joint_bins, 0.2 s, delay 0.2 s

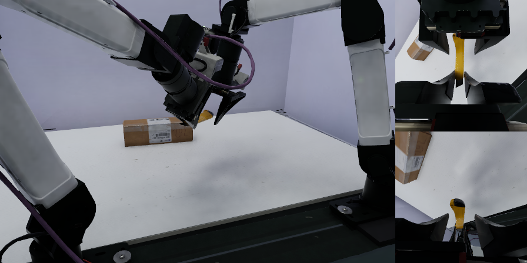R joints 40 106 96 -66 -2 89, 283 -16 158, 19 17 -97, -72 -64 -25, 65. L joints -56 73 49 -12 -13 9, 243 35 162, 65 -52 -56, -73 -64 -26, 23. Camera -358 205 355, 90 -28 -34, -30 -96 0

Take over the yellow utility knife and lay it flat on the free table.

124 123 126 125 127 124 207 151 121 122 128 146 135 0
